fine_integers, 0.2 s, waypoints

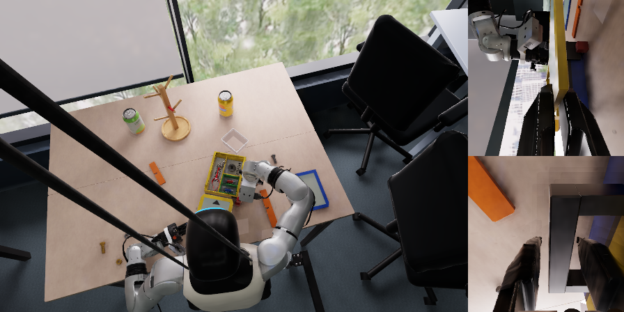R 312 -126 36, 12 -4 -99, 32 95 0, 30. L 169 83 80, 37 -93 -4, -5 2 -100, 4. Camera -87 -39 1041, 46 -3 -89, -11 -99 -2
31194,-12568,3635,4904,29754,-249,2998,16910,8321,8049,-4394,20634,-20050,398

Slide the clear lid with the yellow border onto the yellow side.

31183,-12700,3367,4907,29722,-390,2932,16882,8323,8007,-4334,20758,-20025,0
